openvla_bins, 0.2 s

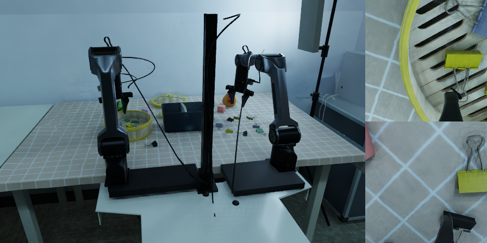R 280 -93 1371, -2 88 47, 79 30 -54, 53. L -287 -42 1202, 1 89 46, 88 -22 42, 50. Camera 565, 0 -91 -41

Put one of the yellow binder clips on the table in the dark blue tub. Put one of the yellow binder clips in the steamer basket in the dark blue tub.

128 132 130 126 128 128 135 128 130 129 128 128 128 129
